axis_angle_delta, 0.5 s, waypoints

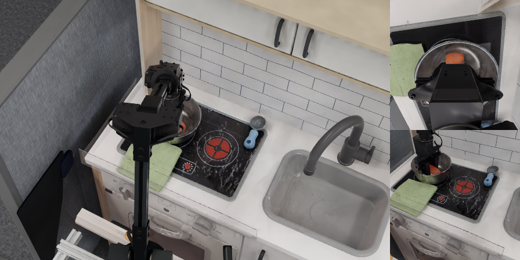R 335 129 94, -1 -2 -100, 99 -10 -1, 28. Camera -312 -254 1190, 49 25 -83, 47 -88 2

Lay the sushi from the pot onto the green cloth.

position: -1.5 0.6 3.9; rotation: -0.04 0.07 -1.00 3.8; gripper: 0.0
